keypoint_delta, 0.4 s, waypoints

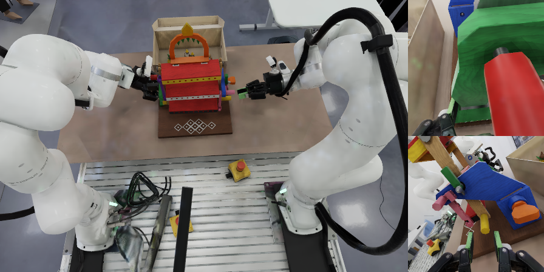R 146 842 597, -97 20 -15, -4 49 87, 38. L -181 881 641, 77 64 5, 6 1 -100, 59. Camera 939, -1 90 43, 100 1 0

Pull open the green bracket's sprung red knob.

R491522497497489507497486498 L500500500500500505500500496
